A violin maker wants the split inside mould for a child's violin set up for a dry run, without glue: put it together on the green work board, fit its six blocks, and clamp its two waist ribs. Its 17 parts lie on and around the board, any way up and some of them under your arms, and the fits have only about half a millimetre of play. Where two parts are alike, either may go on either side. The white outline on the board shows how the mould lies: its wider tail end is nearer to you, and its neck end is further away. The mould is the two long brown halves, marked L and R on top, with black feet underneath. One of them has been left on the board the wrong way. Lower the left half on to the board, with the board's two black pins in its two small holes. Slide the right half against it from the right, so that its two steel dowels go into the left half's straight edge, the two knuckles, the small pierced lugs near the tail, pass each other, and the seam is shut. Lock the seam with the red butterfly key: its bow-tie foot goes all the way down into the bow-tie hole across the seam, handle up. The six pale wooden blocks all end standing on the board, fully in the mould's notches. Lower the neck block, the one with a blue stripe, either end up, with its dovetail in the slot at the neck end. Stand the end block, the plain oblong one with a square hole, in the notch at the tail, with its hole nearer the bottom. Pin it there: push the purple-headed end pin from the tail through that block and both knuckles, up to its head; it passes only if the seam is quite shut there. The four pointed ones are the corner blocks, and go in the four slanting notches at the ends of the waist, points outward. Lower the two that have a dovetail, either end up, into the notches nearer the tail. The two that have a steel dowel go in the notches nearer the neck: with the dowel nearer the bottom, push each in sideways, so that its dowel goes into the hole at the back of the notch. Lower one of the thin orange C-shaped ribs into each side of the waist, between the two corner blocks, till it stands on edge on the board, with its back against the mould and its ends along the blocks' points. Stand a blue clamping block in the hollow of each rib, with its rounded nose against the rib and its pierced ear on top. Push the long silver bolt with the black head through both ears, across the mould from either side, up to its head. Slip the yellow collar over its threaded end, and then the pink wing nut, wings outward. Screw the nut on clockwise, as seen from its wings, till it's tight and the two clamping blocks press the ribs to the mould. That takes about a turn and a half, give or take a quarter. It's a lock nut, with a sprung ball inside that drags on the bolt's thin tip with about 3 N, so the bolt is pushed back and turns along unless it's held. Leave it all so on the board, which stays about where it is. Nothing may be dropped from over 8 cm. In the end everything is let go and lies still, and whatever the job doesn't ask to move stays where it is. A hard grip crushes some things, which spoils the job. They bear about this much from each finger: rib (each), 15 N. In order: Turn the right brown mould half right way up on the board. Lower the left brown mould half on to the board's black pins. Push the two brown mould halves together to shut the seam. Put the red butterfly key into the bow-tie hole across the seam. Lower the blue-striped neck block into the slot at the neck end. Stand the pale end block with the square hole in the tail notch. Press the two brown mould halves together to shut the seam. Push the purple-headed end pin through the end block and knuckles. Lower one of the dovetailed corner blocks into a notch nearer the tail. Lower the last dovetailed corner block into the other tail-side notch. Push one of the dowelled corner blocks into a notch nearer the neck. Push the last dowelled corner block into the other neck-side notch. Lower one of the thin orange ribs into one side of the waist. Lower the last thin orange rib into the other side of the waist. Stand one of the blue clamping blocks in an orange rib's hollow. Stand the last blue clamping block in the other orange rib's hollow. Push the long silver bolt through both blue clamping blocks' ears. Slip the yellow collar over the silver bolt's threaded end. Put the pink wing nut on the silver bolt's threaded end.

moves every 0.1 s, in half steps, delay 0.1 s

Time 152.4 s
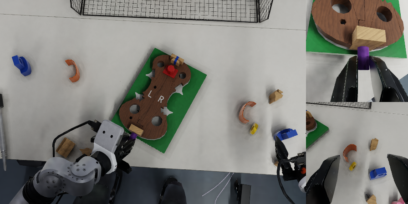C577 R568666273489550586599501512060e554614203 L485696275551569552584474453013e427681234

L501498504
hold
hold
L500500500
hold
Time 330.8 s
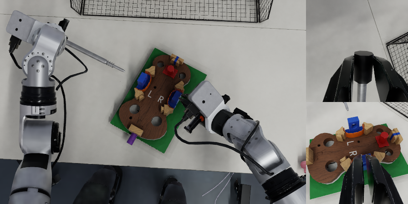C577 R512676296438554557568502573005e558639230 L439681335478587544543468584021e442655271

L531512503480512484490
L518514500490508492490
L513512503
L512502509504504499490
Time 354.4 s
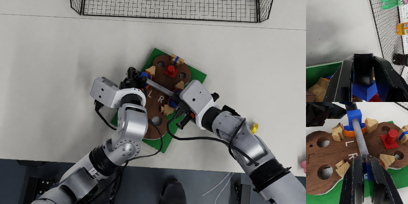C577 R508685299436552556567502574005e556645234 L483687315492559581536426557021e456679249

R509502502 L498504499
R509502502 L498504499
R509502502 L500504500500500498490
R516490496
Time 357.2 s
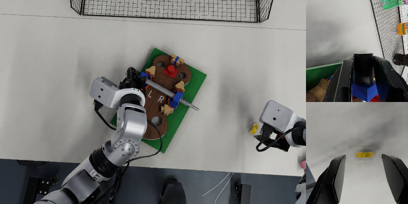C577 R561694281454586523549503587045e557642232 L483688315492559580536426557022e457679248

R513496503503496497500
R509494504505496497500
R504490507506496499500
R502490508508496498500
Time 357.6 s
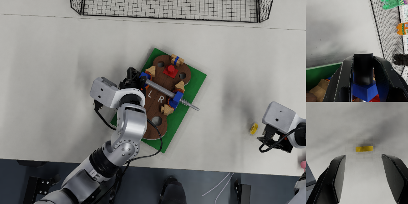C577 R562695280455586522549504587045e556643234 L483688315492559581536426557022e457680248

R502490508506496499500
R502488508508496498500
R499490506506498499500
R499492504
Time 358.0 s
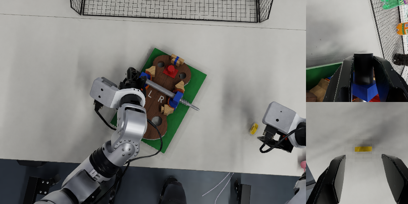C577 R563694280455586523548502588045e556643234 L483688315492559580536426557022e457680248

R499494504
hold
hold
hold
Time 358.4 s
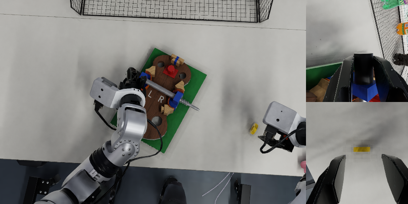C577 R563693281455586524548500588045e557642233 L483688315492559580536426557022e457680248

hold
R495516503
R489530505500498500500
R487540505
R490538502
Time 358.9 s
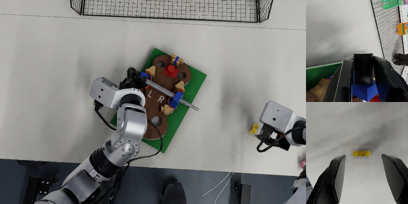C577 R561697282455586524547500588045e556644235 L483688315492559580536426557022e457680248

R494530501
R498526499
R499524496
R499524496
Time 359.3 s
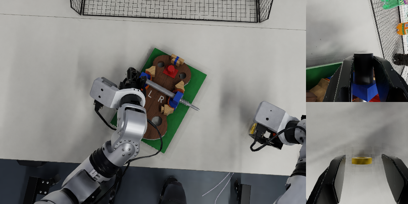C577 R559701283454586524547500588045e554646236 L483688315492559580536426557022e457680248

R499522496
R499522496
R499522496
R499520496
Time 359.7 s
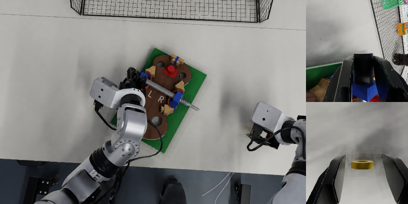C577 R558703283454585525547500588045e553648237 L483688315492559580536426557022e457680248

R503514495498498499470
R504508493498498499470
R504506493498498499482
R503504493498500499490
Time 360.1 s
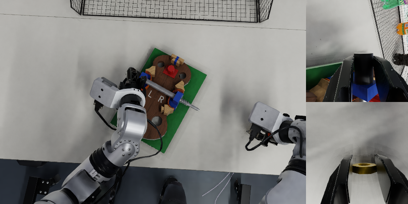C577 R558705283454585524547500588027e552650238 L483688315492559580536426557022e457680248

R503504493498500499490
R501504494498500499490
R501504498
R503502497
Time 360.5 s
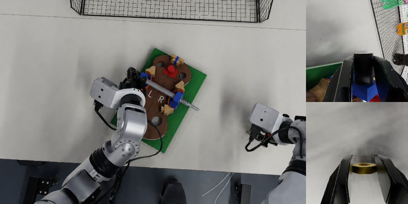C577 R558705283455586524547500588027e552649238 L483688315492559580536426557022e457680248

hold
hold
hold
hold
R498502499498500500514
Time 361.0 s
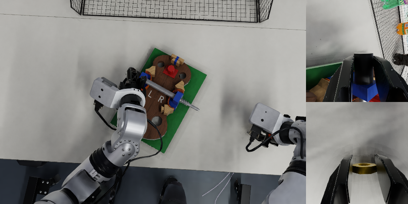C577 R559705283455586524547500588027e553649238 L483688315492559580536426557022e457680248

R498502499498500500512
R498500500500498500508
hold
hold
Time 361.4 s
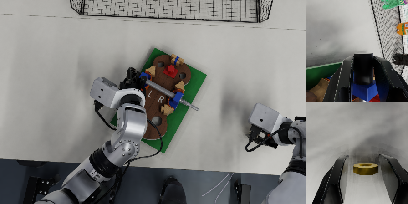C577 R558705283455586523547501588038e552650238 L483688315492559580536426557022e457680248

hold
R506500499
R512504497502500501500
R510504500e480516519
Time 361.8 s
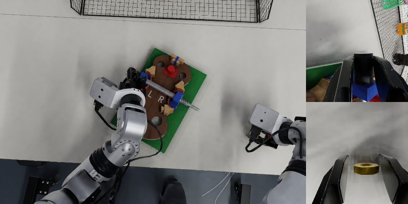C577 R559706282455586523546501589038e551650239 L483688315492559580536426557022e457680248

R508500500
R507496503
R503496503
R501496504
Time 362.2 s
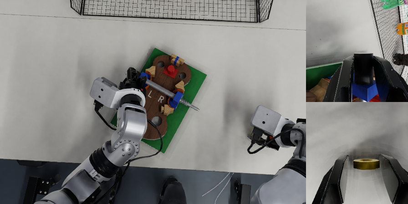C577 R560706282455586523547501588038e549652240 L483688315492559580536426557022e457680248

R499496504
R499498504
hold
hold
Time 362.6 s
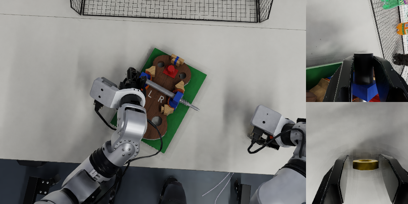C577 R560706282455586524547500588038e549652241 L483688315492559580536426557022e457680248

hold
R500500500500500500478
R500500500500500500478
R500500500500500500487
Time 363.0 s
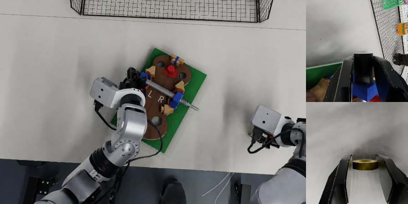C577 R560706282455586524547500588028e549652241 L483688315492559580536426557022e457680248

R500500500500500500489
R500500500500500500489
R500500500500500500489
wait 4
R498484500
R498468500
R482454502
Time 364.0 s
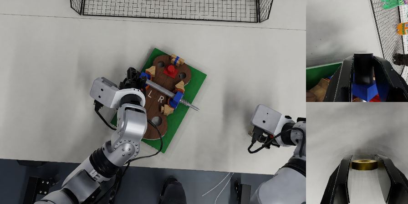C577 R560704283454586524546500589027e551649239 L483688315492559580536426557022e457680248

R466448504e551432439
R428458509
R414468518497500503490
R431472512
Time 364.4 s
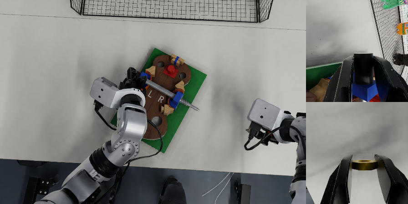C577 R554696284455586524547500588027e557641233 L483688315492559580536426557022e457680248

R429472514
R427470515500504500490
R430470516
R434474515500506500490
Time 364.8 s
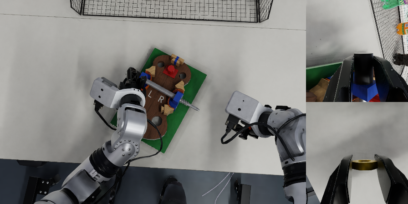C577 R540691286456587523548501588027e557636232 L483688315492559580536426557022e457680248

R442478516
R444480515
R456482514
R470484513502502501490
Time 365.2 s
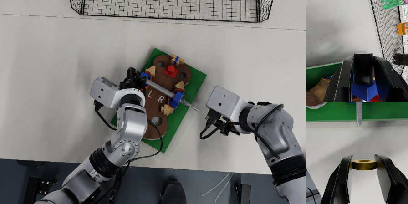C577 R532688287457587523550502587027e556635234 L483688315492559580536426557022e457680248

R478494513
R482500512
R482504512
R486504511
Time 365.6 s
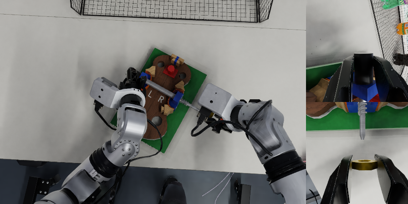C577 R529689288457587523550503586027e556635236 L483688315492559580536426557022e457680248

R484506510
R486506509
R488506509
R492502508
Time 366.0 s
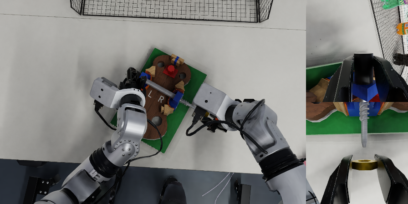C577 R526691289456587523550502587027e555636237 L483688315492559580536426557022e457680248

R494498508
R497496507
R497494505
R497494505
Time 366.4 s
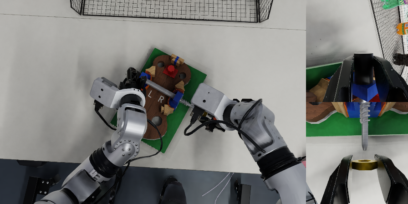C577 R526692289457587523550502586027e555636238 L483688315492559580536426557022e457680248

R497494505
R497494505
R499496502
hold
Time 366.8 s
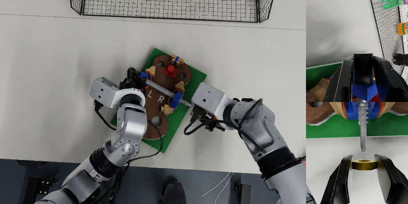C577 R526691290456587524551502586027e555637238 L483688315492559580536426557022e457680248

hold
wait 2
R495500503502500501490
R491498504503500505490
R487498505501500506490
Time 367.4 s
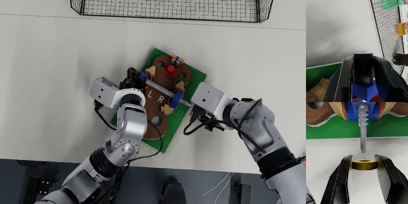C577 R526691290456586525551501586027e555637238 L483688315492559580536426557022e457680248

R483498508
R483498508
R486496509
R486494509
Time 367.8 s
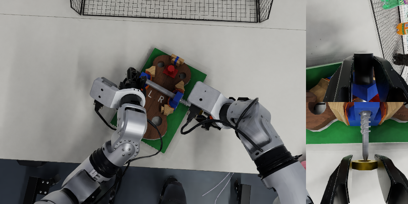C577 R523691291454586524550502586027e554638239 L483688315492559580536426557022e457680248

R486494509
R486496509
R486496511
R486494511
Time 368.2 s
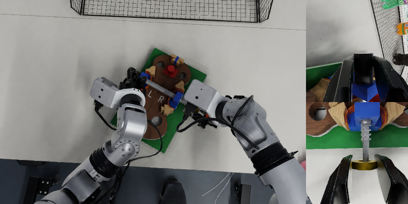C577 R521691292454586524550502586027e553638240 L483688315492559580536426557021e457680248

R486494511
R486494509
R486494509
R486494509
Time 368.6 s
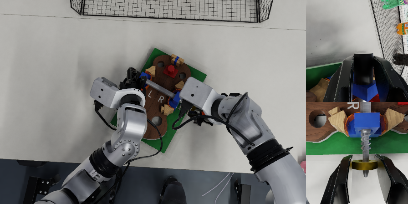C577 R519691293454586524550502586027e552638242 L483688315492559580536426557021e457680248

R486494511
R490494509
R495494505
R497494503
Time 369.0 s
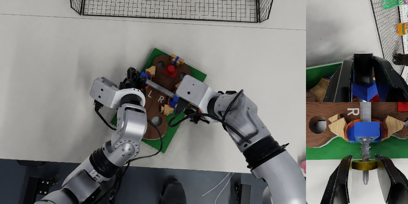C577 R518691294454586524550502586027e551638243 L483688315492559580536426557021e457680248

R497494503
R497494503
R497494503
R497496503
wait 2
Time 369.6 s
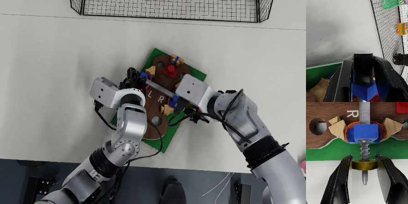C577 R517691294454585525550502586027e551638243 L483688315492559580536426557021e457680248

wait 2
R498502500
R499502502500500498490
R495502505
R491502506
R489502507
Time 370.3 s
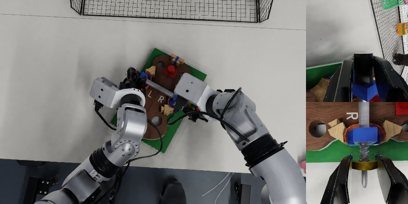C577 R516691295454585525551502586027e550638244 L483688315492559580536426557021e457680248

R491502506
R491502506
R491500506
R491500506
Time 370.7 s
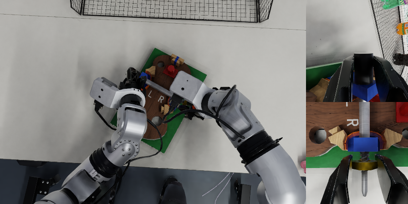C577 R514691296454586525550502586027e549639246 L483688315492559580536426557021e457680248

R491500506
R489500507
R489500507
R491500506
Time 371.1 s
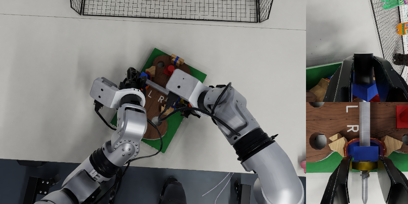C577 R512691297455586524550502586027e547639247 L483688315492559580536426557021e457680248

R493500506
R495500503
R495498503
R494498501
